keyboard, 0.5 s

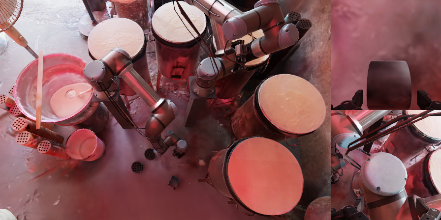R 311 794 575, -42 87 27, -9 -33 94, 88. L 128 1730 279, 1 100 0, 81 0 59, 88. Camera 1834, 0 93 37, 100 0 0

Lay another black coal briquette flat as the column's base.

L> d1 f5
